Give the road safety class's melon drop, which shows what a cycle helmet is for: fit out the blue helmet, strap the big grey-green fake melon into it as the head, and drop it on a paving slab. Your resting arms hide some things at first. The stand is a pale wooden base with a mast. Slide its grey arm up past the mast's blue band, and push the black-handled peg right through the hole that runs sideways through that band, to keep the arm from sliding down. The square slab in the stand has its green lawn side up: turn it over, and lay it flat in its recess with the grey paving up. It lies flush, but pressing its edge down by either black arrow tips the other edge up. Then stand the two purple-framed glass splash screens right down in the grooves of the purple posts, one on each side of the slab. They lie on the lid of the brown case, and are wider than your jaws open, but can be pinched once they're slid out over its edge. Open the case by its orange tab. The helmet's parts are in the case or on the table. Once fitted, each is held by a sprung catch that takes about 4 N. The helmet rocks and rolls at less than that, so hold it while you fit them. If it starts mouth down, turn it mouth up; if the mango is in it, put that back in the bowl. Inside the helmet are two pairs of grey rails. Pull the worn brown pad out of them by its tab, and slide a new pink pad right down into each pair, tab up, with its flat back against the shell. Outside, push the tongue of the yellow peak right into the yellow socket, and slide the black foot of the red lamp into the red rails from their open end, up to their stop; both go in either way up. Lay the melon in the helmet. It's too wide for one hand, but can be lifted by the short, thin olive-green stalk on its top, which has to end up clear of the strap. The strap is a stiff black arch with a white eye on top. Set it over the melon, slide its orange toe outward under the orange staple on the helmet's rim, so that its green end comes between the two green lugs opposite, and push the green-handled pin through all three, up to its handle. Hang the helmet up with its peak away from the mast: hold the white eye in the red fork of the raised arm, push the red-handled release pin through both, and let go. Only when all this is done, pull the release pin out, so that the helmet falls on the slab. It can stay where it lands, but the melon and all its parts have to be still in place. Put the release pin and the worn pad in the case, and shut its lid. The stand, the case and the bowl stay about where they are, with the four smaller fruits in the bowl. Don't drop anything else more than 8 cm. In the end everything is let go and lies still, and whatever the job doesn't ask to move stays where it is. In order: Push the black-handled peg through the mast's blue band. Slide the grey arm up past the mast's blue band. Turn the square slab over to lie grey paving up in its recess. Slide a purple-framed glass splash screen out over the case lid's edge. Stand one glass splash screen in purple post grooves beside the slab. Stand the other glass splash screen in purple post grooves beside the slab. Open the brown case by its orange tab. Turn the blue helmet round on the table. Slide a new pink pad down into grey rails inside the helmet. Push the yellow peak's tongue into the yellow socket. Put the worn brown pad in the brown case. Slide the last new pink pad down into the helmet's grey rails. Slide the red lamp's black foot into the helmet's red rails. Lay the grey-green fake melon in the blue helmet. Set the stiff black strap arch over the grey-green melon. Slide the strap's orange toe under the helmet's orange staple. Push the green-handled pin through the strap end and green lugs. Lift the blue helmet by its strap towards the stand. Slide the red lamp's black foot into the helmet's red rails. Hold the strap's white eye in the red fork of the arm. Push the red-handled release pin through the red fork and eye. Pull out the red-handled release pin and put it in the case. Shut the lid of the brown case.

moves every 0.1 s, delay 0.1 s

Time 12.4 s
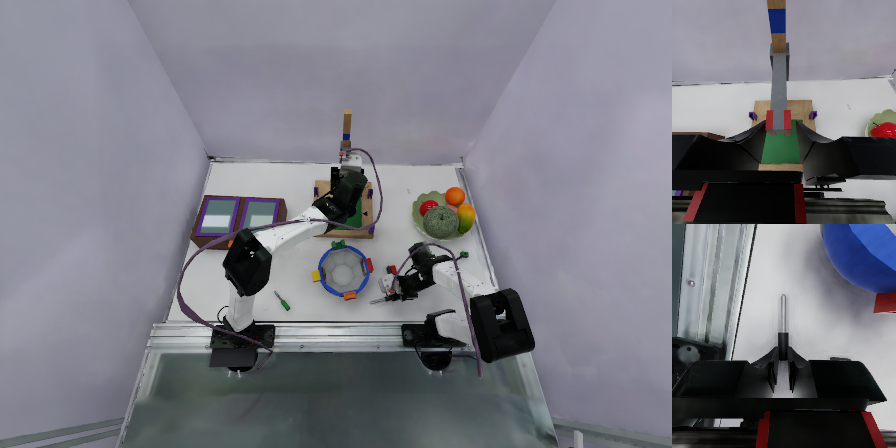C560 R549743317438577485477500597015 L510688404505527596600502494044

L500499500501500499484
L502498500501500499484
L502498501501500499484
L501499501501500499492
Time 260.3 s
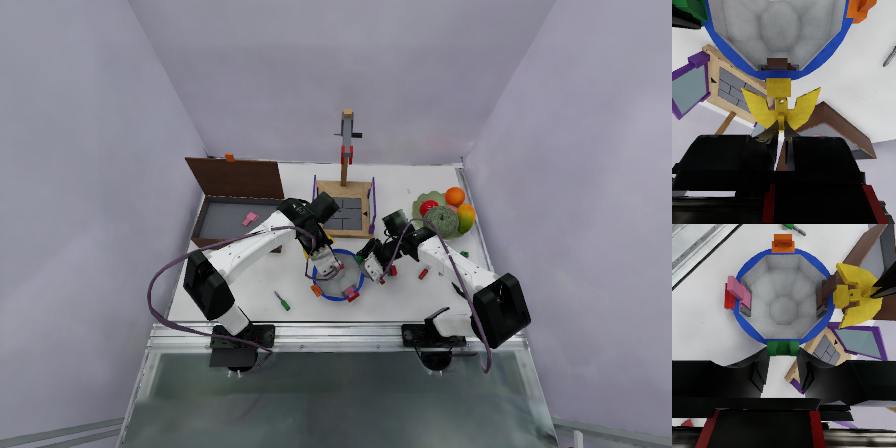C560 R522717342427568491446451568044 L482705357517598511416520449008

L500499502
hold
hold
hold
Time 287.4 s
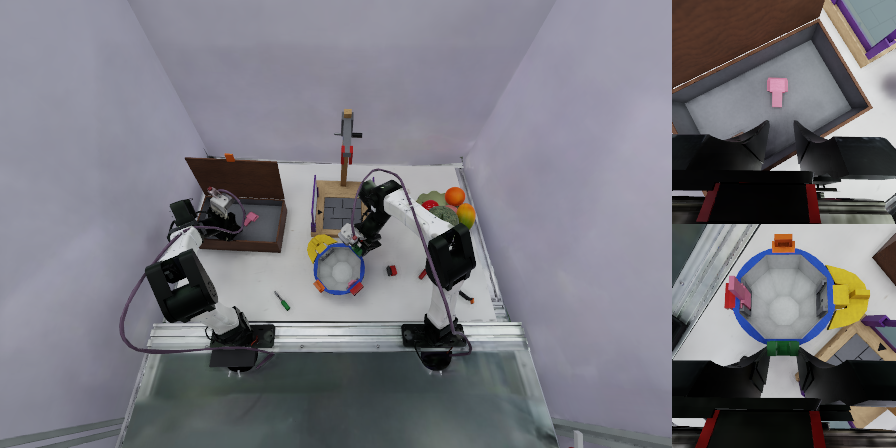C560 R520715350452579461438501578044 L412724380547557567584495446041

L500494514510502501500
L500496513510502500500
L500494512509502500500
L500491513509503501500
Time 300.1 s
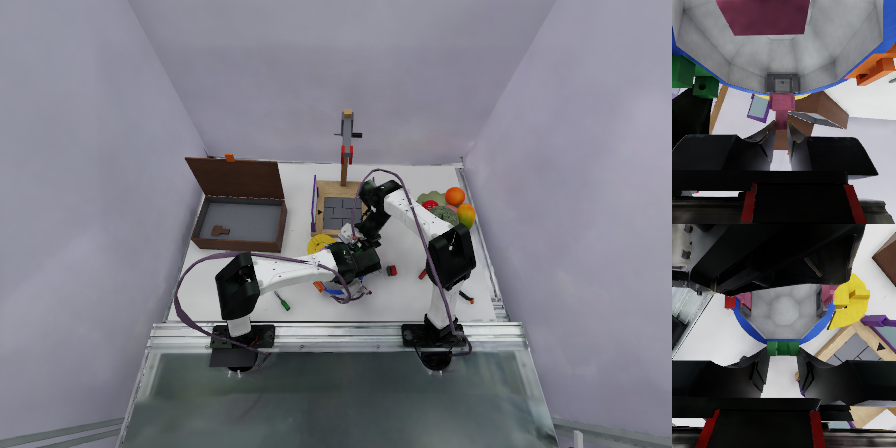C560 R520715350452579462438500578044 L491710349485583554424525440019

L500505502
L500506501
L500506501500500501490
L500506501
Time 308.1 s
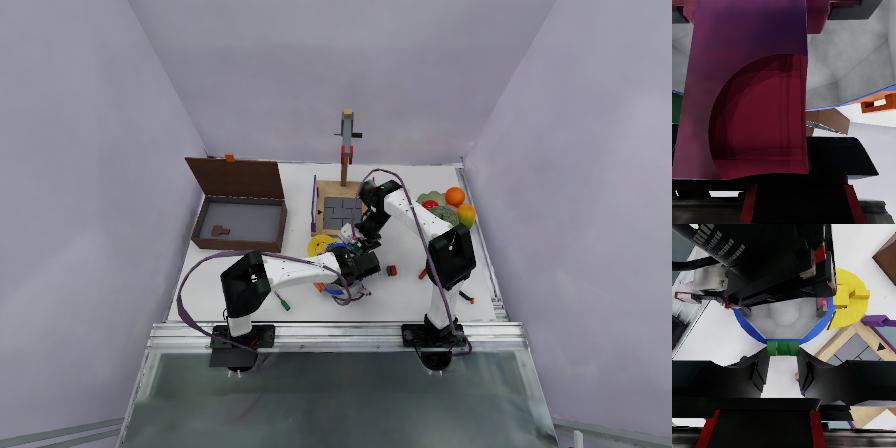C560 R520715350452579462438500578044 L492718350485582555424526441019

L500502502
L500502502
L501502502
L500502502
L500502502
L500502502498501498515
L500502502498501498515
L500502502498501498514
hold
R501500500498503498490 L503498498
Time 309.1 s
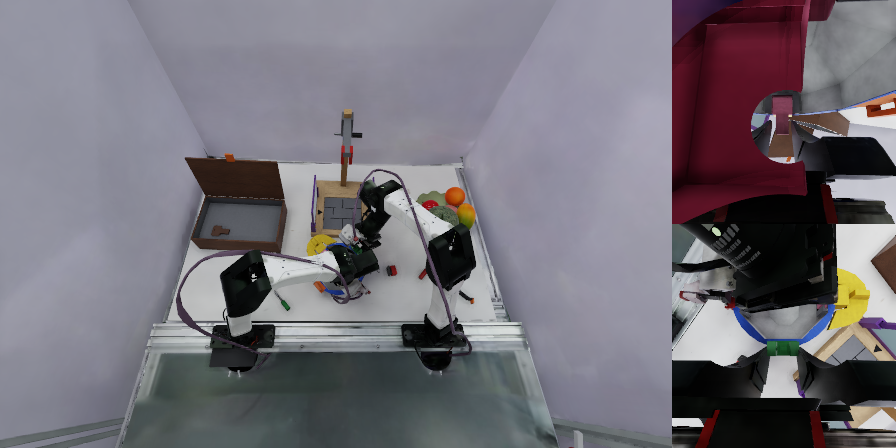C560 R520715350452579462436499577044 L491719351486583554424526440033

R501500499498503498490 L501497498
R500500499498503498490 L500497498
R501500500498503498490 L500496498
R501500500499502498490 L500496499
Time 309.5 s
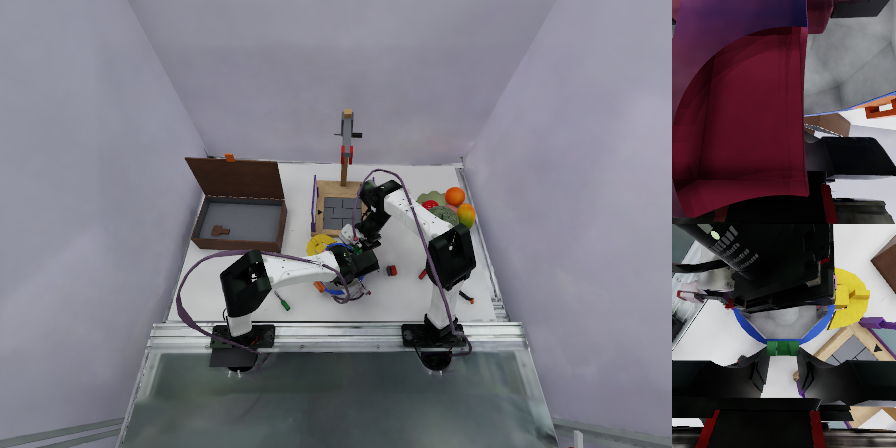C560 R520715350452579462436499577044 L492720351486584553424525441033

L501488494
L502480488
L503473484
L506468481
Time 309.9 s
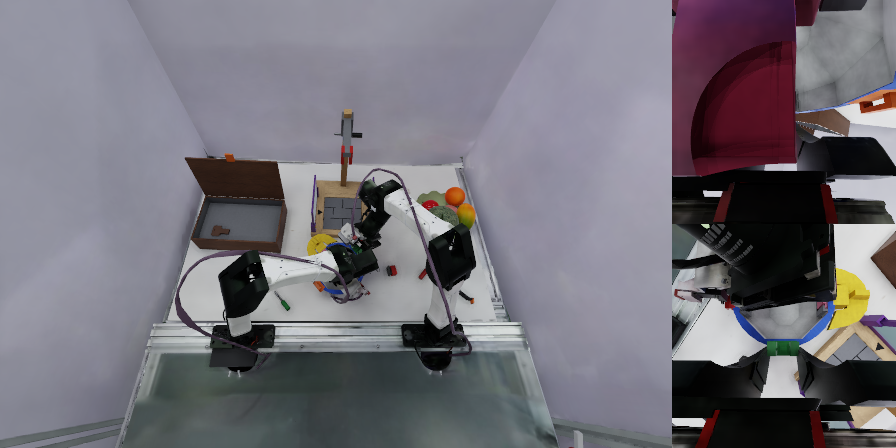C560 R519715351452579462438500578044 L491717350486584553423524441033

R503503502497503504490 L505474485
R506505505494506508490 L501484490
R507508507491509512490 L495489493498493494530
R507512507488511516490 L494489492496489488530
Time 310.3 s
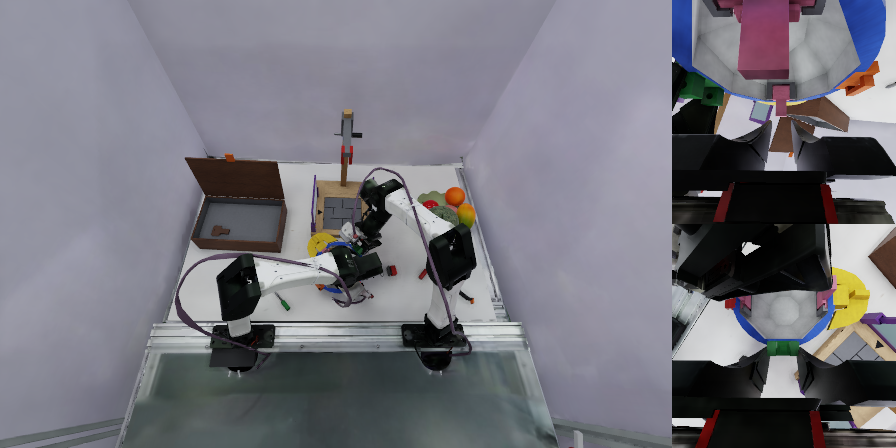C560 R520715352450578463440500580044 L493712346487584553423525442036

R504517504487510518490 L493486491494486481523
R500519502487509520490 L493485490493485477500
R496513499491506517490 L491488490492483476500
R494509498495502512490 L490493490491483477500
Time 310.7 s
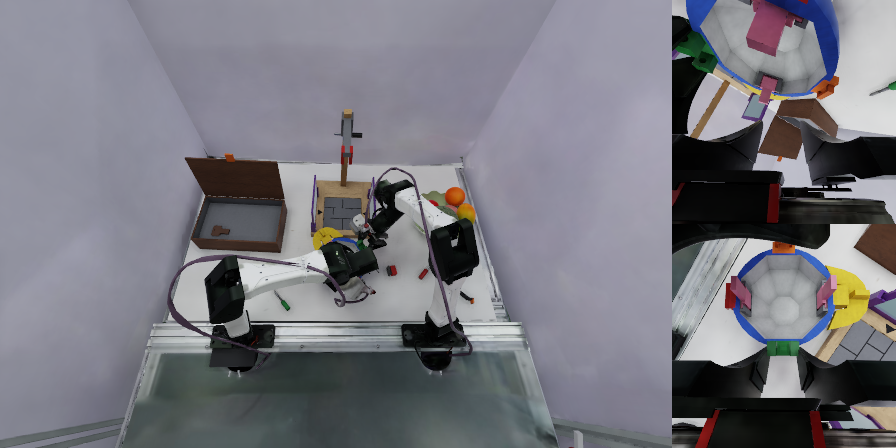C560 R524719355436567462451503587044 L491707344497588548433534434063

R493505497498500508490 L493498490490483477500
R494504496499499506490 L495499490490483477500
R495504496499499506490 L497500490490483476500
R496504495498499506490 L498500490490483475500
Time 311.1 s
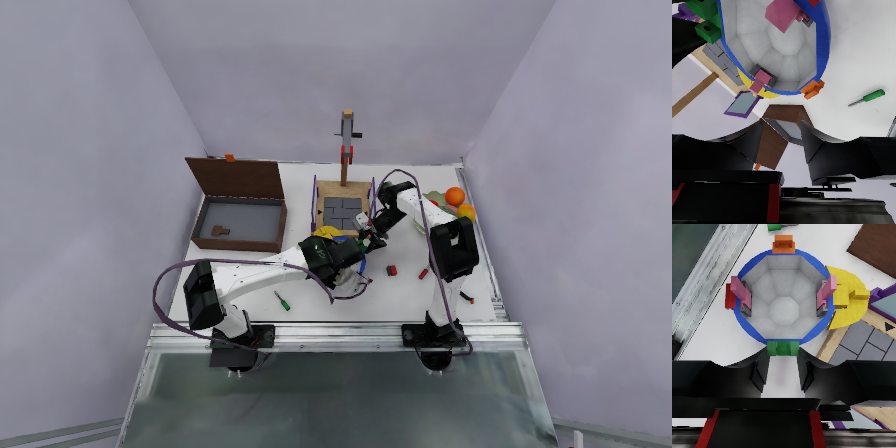C560 R524720355432564463453502588044 L486704341508591541451540422063

R496503495498499505490 L499501491490483474500
R498502496498499503490 L501502491490483474500
R499501497 L502504492490484474500
R500500498 L504505492491484473500
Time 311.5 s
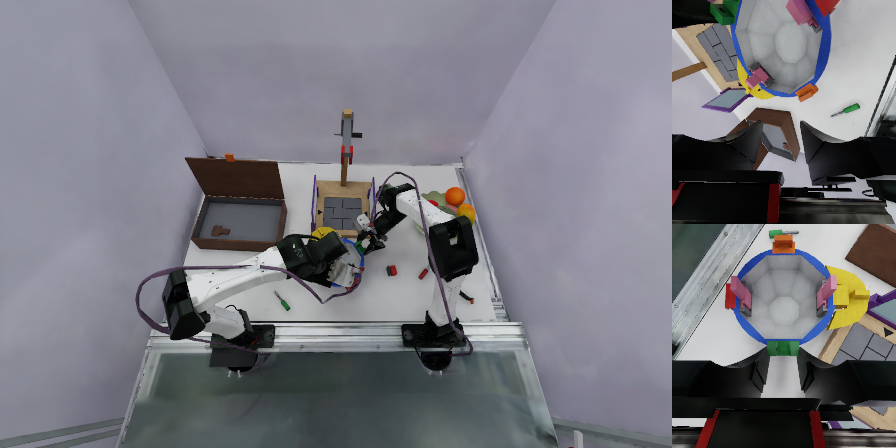C560 R523721354430560461452500588044 L482704338522591536472542413063

R501500498 L504507493491484473500
R501500498 L506507493491484472500
L507508494490484472500
L508509495490484472500
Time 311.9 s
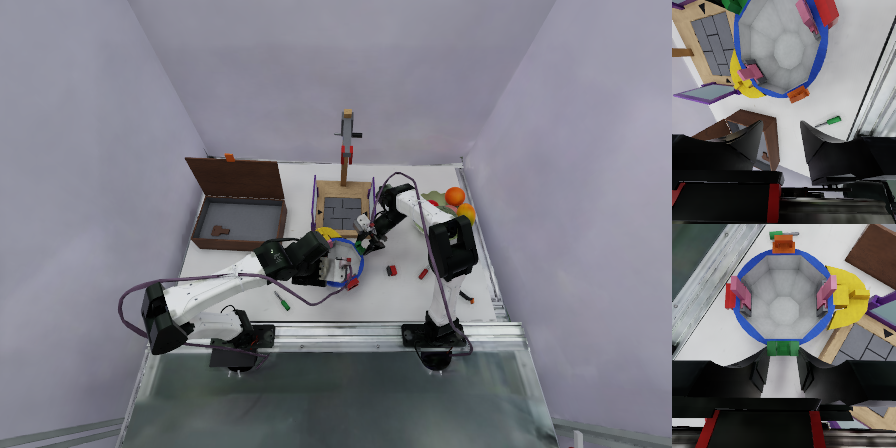C560 R522721354430560461451500587044 L478706335536587534494538408063

L509510496490484472500
L509511496491485471500
L510511496491485471500
L510510497492485470500
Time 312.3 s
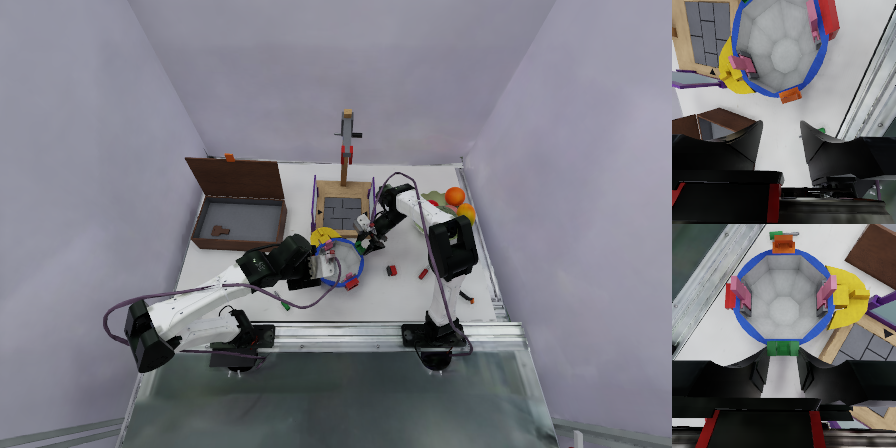C560 R522721354430560461451500587044 L475712332548581533516529406063

L511507498492486471500
L512505499493488474500
L513502500494490477500
L515498502496494482500
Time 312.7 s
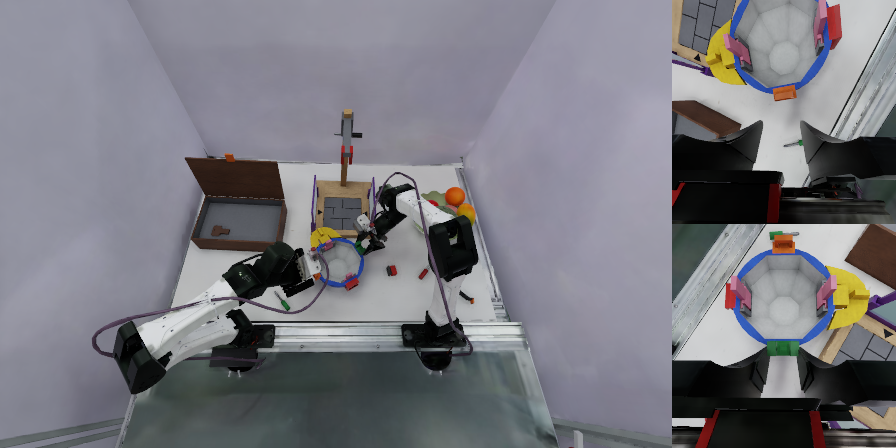C560 R522721354430560461451500587044 L473717330559572536535518408063

L513498502496495484500
L511498503496495485500
L508501502496494484500
L507502501496493484500
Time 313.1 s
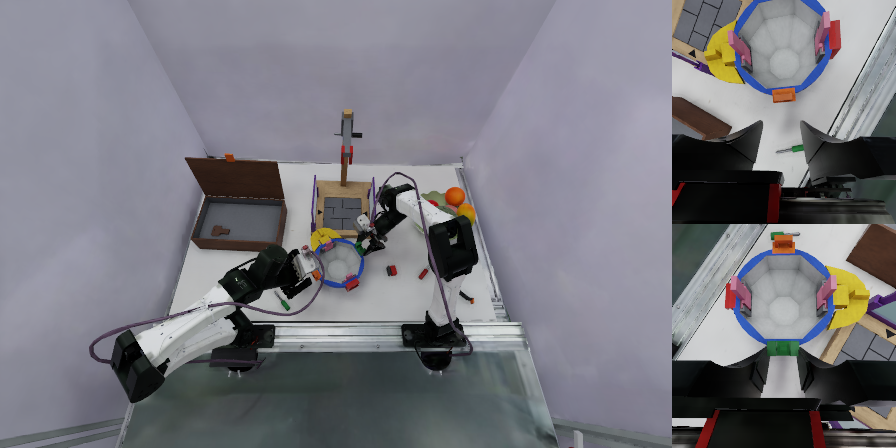C560 R523721354430559460451501587044 L474719329565566537542510410063

L508500501497495486500
L510496502498497489500
L511493504499498491500
L511494504499499493500
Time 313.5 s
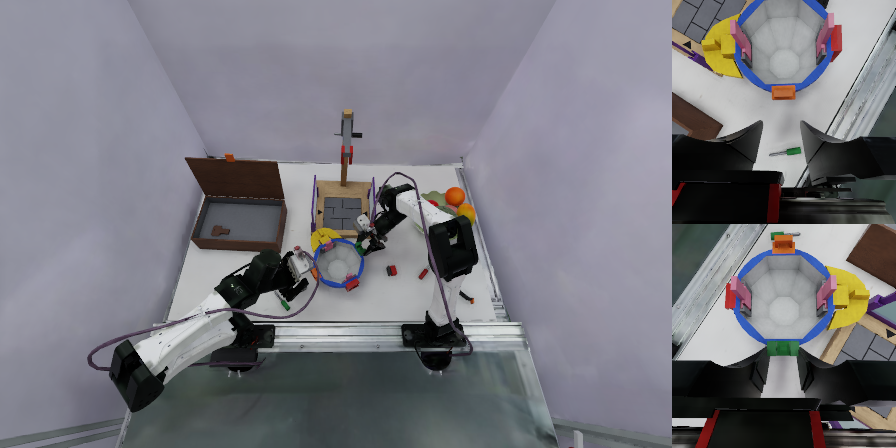C560 R523721354430559460451501587044 L473720328568562539547505412063

L510495504499499494500
L509496503499500495500
L507497503499500496500
L505498502
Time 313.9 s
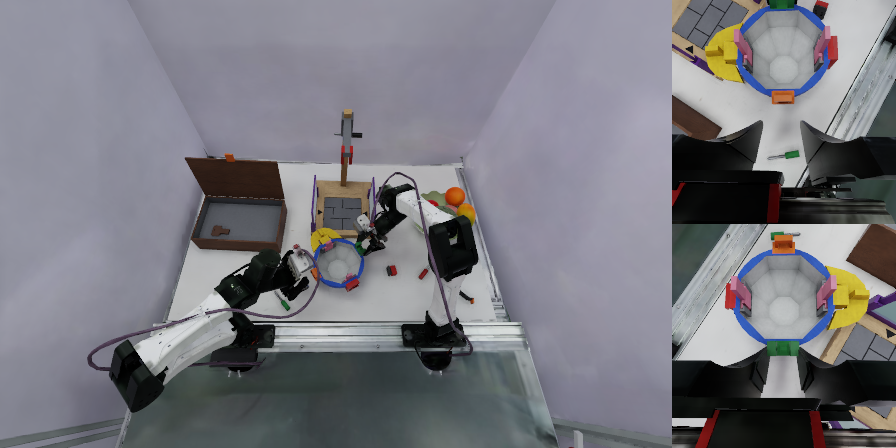C560 R523721354430559460451501587044 L475719329570559540548502412063

L503499502
hold
hold
hold
